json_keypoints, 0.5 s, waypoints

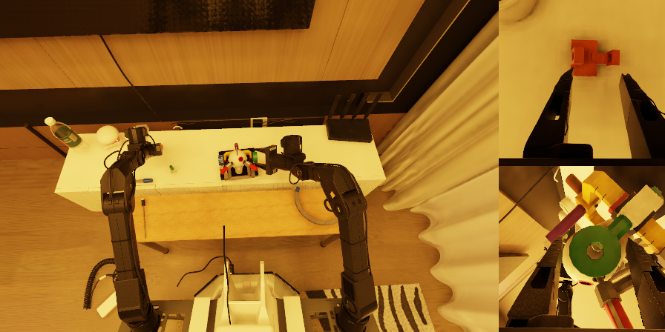R 501 -45 131, 44 75 -49, -70 -5 -71, 51. L 587 397 72, 63 8 -77, 13 -99 1, 36. Camera 34 -14 982, 45 0 -89, -1 -100 0
{"right": {"points": [447.3, -135.1, 190.7, 525.5, -43.5, 156.6, 475.9, -47.4, 106.1]}, "left": {"points": [510.5, 388.0, 163.9, 590.1, 369.2, 71.8, 583.0, 424.9, 71.4]}}

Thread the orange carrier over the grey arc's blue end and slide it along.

{"right": {"points": [431.9, -165.8, 206.4, 510.3, -74.7, 171.0, 459.6, -79.6, 119.8]}, "left": {"points": [510.5, 387.9, 164.0, 590.1, 369.6, 71.8, 583.1, 424.3, 71.5]}}
